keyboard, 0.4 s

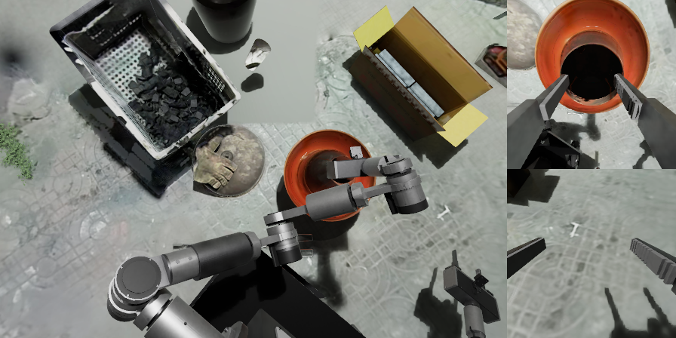R 730 1043 -201, 45 69 56, 77 1 -63, 92. L 272 865 103, -1 99 10, 100 0 9, 51. Base. Camera 1238, 0 99 12, 100 0 0

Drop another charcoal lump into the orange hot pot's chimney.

L> a38 r22 w18 k1 q3 l1
